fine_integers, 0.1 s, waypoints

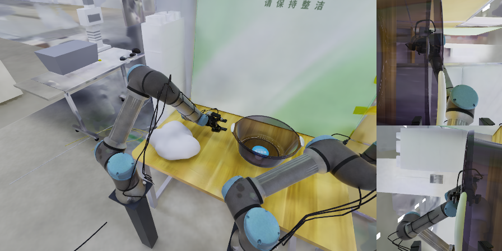R 594 -508 159, -9 98 16, 7 17 -98, 60. L 553 -23 155, -15 -98 13, 2 13 99, 60. Camera -330 -189 886, 69 33 -64, 43 -90 -1
59435,-50799,15864,-13996,-1251,65,5969,55342,-2303,15516,14361,-1063,-1252,6013

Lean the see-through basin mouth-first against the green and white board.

59569,-50723,15768,-13896,-839,92,5958,55324,-2300,15535,14310,-1158,-1350,6031
